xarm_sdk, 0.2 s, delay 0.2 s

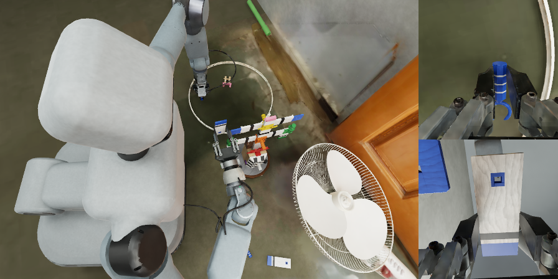R 210 180 495, -22 97 14, -97 -22 1, 42. L 136 578 68, 1 -11 -99, -100 -10 0, 13. Camera 159 -190 1290, 1 38 -93, 100 -3 0
right.set_servo_cartesian([210.1, 179.8, 495.1, 2.2, 82.0, 105.1])
right.set_gripper_position(348)
left.set_servo_cartesian([136.0, 577.5, 67.8, -179.9, -6.3, -84.4])
left.set_gripper_position(109)

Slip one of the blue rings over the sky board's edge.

right.set_servo_cartesian([212.0, 187.9, 483.0, 2.2, 81.9, 105.1])
right.set_gripper_position(0)
left.set_servo_cartesian([136.1, 577.7, 67.7, -179.9, -6.2, -84.3])
left.set_gripper_position(0)
